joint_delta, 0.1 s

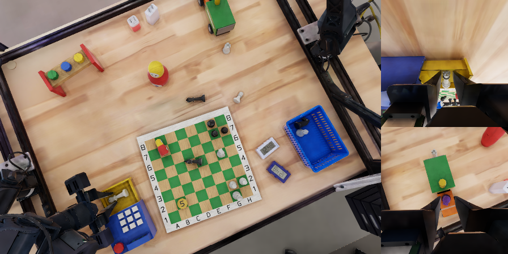R joints -59 124 103 -86 -19 -130, 274 -233 95, -39 16 -91, 37 93 0, 27. L joints -50 74 25 -21 -23 133, -132 262 23, 1 -50 -86, 100 1 0, 23. Camera -115 16 704, 10 -5 -99, -42 -91 0

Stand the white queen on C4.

R500500500499500500501 L500503501501500500479
